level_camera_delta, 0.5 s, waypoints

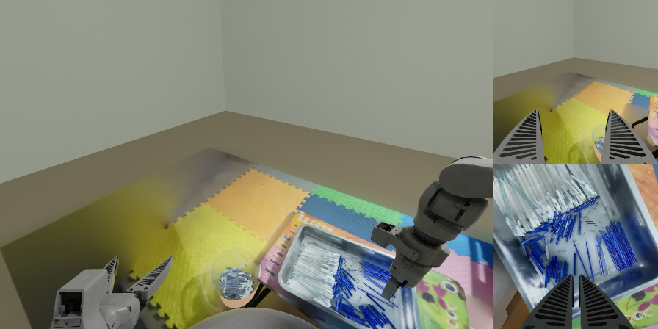R 409 600 309, 0 100 0, 84 0 54, 10. L -247 445 300, -3 35 93, 100 1 3, 119. Base. Camera 676, 0 50 87, 100 -1 0

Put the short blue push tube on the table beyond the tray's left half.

R496505502501500501501 L500500500500500500499 B500500500
